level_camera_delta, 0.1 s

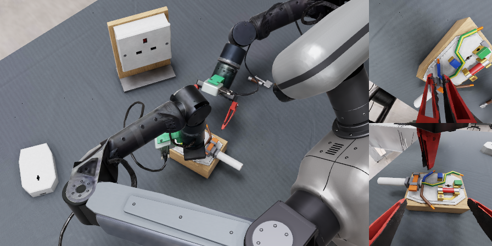R 56 1038 595, -41 50 -76, -88 1 47, 93. L 25 1036 503, 4 100 5, -10 -5 99, 13. Camera 1132, 0 87 49, 100 0 0

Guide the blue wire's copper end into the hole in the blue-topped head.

R500500500500500500501 L498499503500499500501
